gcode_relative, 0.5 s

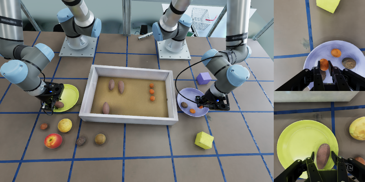R 507 -382 30, -1 0 -100, 100 -5 -1, 55. L 519 446 46, 0 0 -100, -8 -100 0, 26. Camera 813 20 708, -50 6 -86, 2 100 6

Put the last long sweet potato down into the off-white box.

T1 G91 G1 X-0.1 Y0.4 Z35.5 A0.0 B0.0 C-0.2 S16.0
T2 G91 G1 X0.0 Y-0.2 Z19.7 A0.0 B0.0 C0.0 S25.7
